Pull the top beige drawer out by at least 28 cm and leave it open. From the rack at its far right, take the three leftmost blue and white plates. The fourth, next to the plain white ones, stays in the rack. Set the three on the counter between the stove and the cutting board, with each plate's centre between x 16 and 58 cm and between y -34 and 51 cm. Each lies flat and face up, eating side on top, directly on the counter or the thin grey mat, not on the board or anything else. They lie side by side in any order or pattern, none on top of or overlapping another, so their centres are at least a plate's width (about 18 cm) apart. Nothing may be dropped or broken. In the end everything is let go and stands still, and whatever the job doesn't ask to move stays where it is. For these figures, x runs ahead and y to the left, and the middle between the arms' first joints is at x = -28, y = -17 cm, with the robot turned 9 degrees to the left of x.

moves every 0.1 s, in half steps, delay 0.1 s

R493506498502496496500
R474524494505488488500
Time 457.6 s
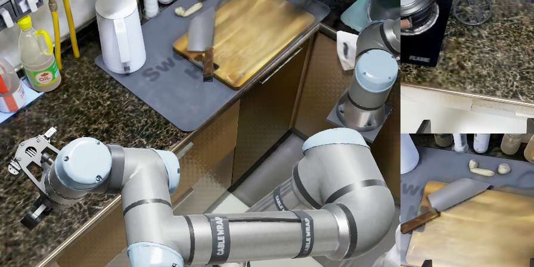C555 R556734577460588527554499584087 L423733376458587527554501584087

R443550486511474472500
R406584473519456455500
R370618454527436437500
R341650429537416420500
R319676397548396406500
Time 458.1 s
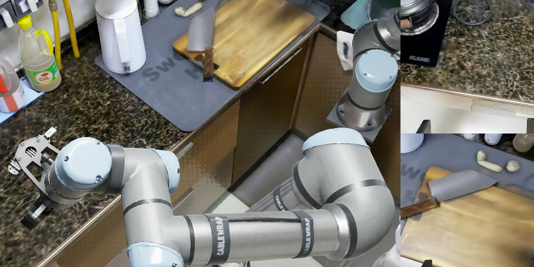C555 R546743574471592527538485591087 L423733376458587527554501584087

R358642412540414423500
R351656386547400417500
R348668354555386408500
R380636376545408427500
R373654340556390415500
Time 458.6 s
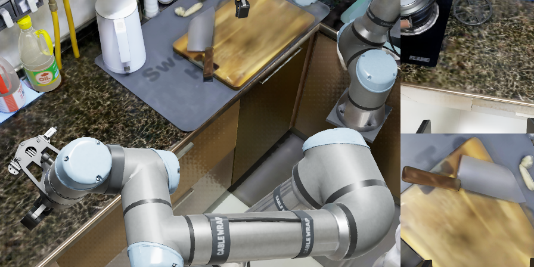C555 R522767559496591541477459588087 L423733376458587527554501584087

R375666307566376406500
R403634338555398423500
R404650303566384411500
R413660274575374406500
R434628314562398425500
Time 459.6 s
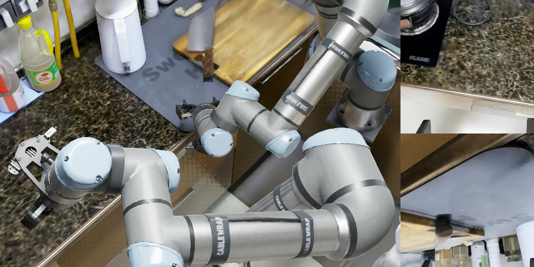C555 R496811502482548586402499480087 L423733376458587527554501584087

R510634282581400435500
R514606329563424451500
R520598345561432458500
R522582373552444466500
R520566398542456475500
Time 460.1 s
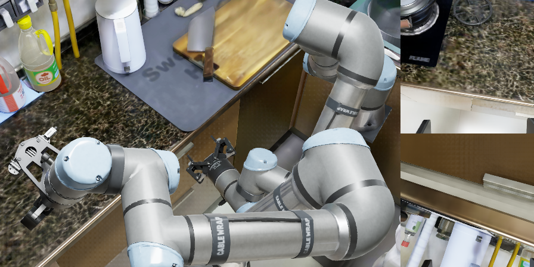C555 R497828473453526585425539447087 L423733376458587527554501584087

R516546430530468482500
R510528457518480490500
R504516478509490495500
R502508490505496496500
R502504496
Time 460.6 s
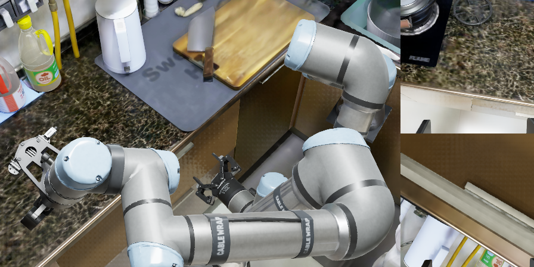C555 R499834463442518580438553443087 L423733376458587527554501584087

hold
R497510503509496492460
R494520508518492484460
R491528513527490479460
R489534518533488474490
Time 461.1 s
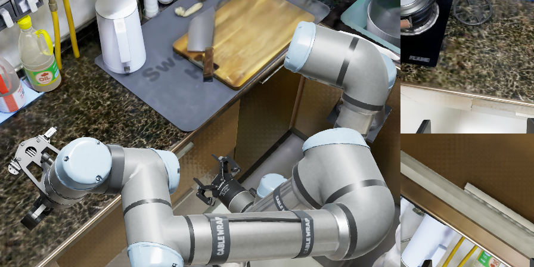C555 R499836463442517579440557444082 L423733376458587527554501584087

R487536522536488471460
R486538523538488470468
R483538523539488469480
R481536524539486469480
R480536525539486469488
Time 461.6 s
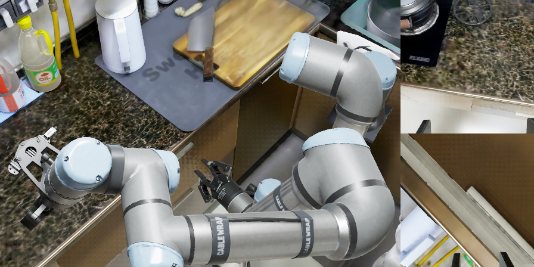C555 R497841466439512578453574452035 L423733376458587527554501584087

R478534527538486470500
R477532528538486470500
R477532528538488470500
R475530527538488470500
R474530528538488470500
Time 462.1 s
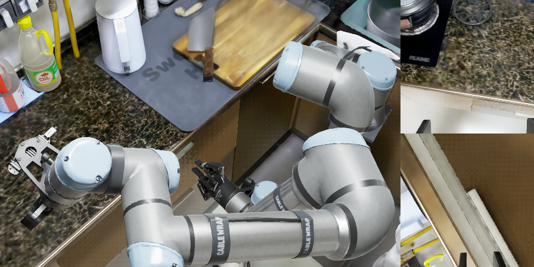C555 R494845470435506575469589466028 L423733376458587527554501584087

R474528528538488470500
R472528529538486470500
R471526528539486469500
R470524529541486468500
R470522529539488469500
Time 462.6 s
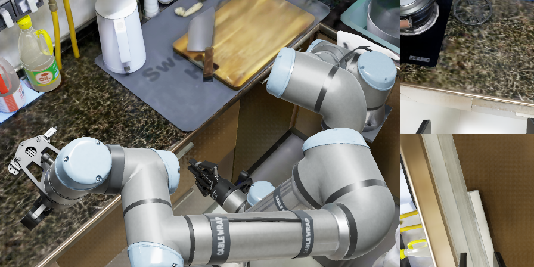C555 R490849474430503572485597482028 L423733376458587527554501584087

R468520530536488471500
R467516532527492479500
R467510532518494487500
R466506534512496492500
R467504532505498496500
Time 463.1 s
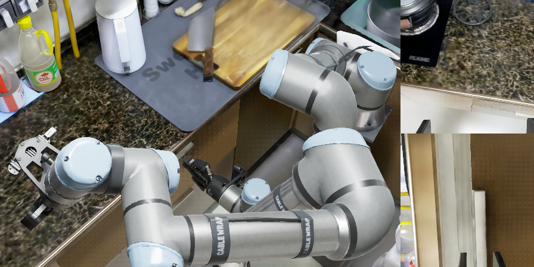C555 R485852478427500568499600498028 L423733376458587527554501584087

R471504528
R476502524
R482502519502500499492
R486502515502500499492
R489500509502500499489
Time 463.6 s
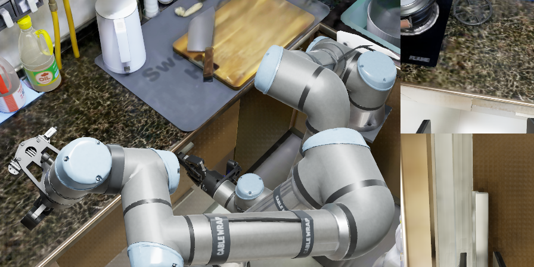C555 R481852482426500568500600500028 L423733376458587527554501584087

R492502507
R495502504500500500492
R497502503500500500494
R497502503500500500494
R497502503500500500494
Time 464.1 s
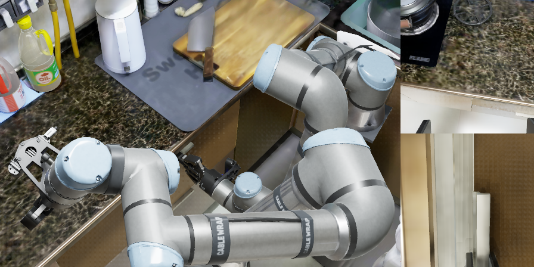C555 R480852483426500568500600500016 L423733376458587527554501584087

R497500503500500500494
R497500503500500500495
R506504495500500500490
R512508490500500500491
R520508483500500500491
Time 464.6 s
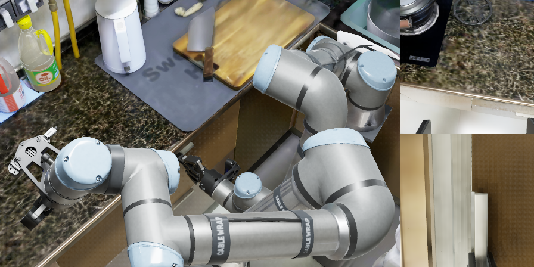C555 R480853483426500568500600500013 L423733376458587527554501584087

R524508476
R529508472
R533510468
R535508467
R537508466
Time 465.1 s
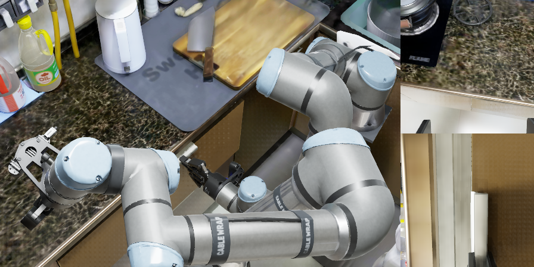C555 R483853479427500568500600500013 L423733376458587527554501584087

R500500500
R500500500
R492498507
R492496507
R488496510
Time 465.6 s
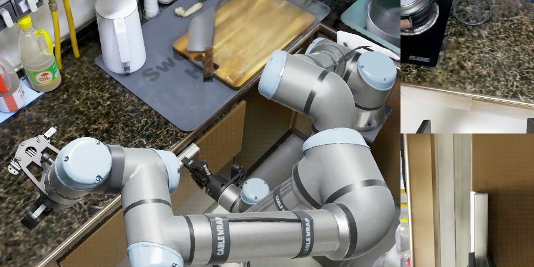C555 R485853478426500568500600500013 L423733376458587527554501584087

R489496509
R491496508
R494496505
R497496503
R498496501
